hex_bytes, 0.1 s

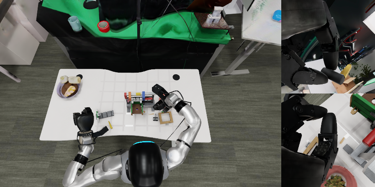R 72 888 307, -75 50 -43, 14 76 64, 0, tips -7 85 123, 3 94 122, -44 50 62. L -329 787 252, -55 55 63, -42 47 -78, 12, tips -14 -77 124, -11 -97 122, -52 -47 58. Camera 1077, -2 91 42, 100 2 0

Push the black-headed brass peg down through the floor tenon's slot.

800800800800800800FFF80080080080080080080080080084B7A27D182F807892FFF800800800800800800800800800
